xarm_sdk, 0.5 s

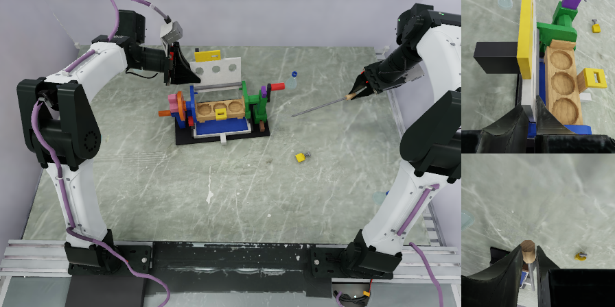R 447 -352 123, 15 6 -99, -93 -34 -16, 14. L 478 100 148, 6 -96 -26, -96 -13 24, 6. Camera 1 -1 720, 39 1 -92, 1 -100 0
right.set_servo_cartesian([446.8, -352.5, 122.6, -170.8, 0.3, -69.7])
right.set_gripper_position(131)
left.set_servo_cartesian([477.9, 100.0, 147.7, 136.4, -69.2, -40.7])
left.set_gripper_position(58)

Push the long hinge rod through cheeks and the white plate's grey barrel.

right.set_servo_cartesian([501.9, -303.4, 126.7, -167.0, 5.1, -79.6])
right.set_gripper_position(0)
left.set_servo_cartesian([478.0, 100.0, 147.8, 136.5, -69.3, -40.8])
left.set_gripper_position(0)
